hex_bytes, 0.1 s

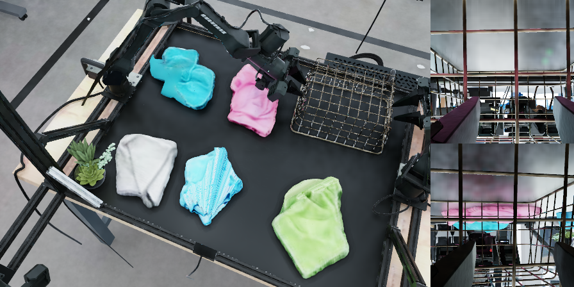R 536 907 647, -89 44 14, -16 -3 -99, 45. L 263 905 734, 80 53 -29, 34 0 94, 43. Camera 991, 0 86 51, 100 0 0

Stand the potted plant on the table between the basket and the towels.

7E37FF78380183C81B6B185575173885B87F857714
